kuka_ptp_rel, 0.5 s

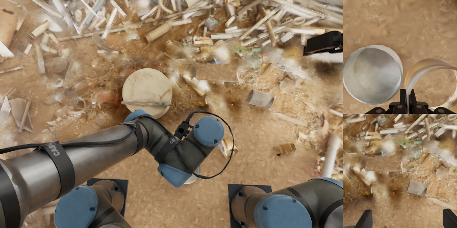R joints -72 -55 -112 -78 83 15, 376 -328 551, 45 0 -89, 1 -100 0, 88. L joints -130 -95 -137 -40 89 -100, 197 -69 158, 0 2 -100, 86 -51 -1, 5. Camera 82 7 906, 34 4 -94, 4 -100 -2

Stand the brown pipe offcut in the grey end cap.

L: PTP_REL {A1 -6.04, A2 4.52, A3 -8.85, A4 4.50, A5 -1.08, A6 -14.24}
L: GRIP(0.3)
